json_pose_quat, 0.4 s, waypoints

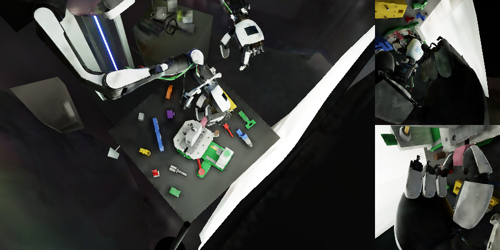R 487 24 61, 3 -25 -97, -98 -18 1, 18, tips 38 95 67, 39 50 73, 22 74 5, 36 74 -9, 47 74 -25. L 416 241 146, 9 -88 -46, 98 -1 22, 62, tips 43 -115 77, 41 -27 81, 28 -73 16, 41 -70 3, 56 -67 -11. Camera 691 -271 1244, -19 19 -96, 70 71 0
{"right": {"position": [0.487, 0.024, 0.061], "rotation": [0.085, 0.764, -0.633, 0.093], "gripper": 0.018, "thumb": [0.038, 0.095, 0.067], "index": [0.039, 0.050, 0.073], "middle": [0.022, 0.074, 0.005], "ring": [0.036, 0.074, -0.009], "little": [0.047, 0.074, -0.025]}, "left": {"position": [0.416, 0.241, 0.146], "rotation": [0.425, 0.647, 0.559, -0.297], "gripper": 0.062, "thumb": [0.043, -0.115, 0.077], "index": [0.041, -0.027, 0.081], "middle": [0.028, -0.073, 0.016], "ring": [0.041, -0.070, 0.003], "little": [0.056, -0.067, -0.011]}}

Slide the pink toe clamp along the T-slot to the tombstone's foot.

{"right": {"position": [0.491, 0.007, 0.062], "rotation": [0.087, 0.760, -0.636, 0.099], "gripper": 0.000}, "left": {"rotation": [0.424, 0.648, 0.559, -0.297], "gripper": 0.059, "thumb": [0.043, -0.116, 0.077]}}
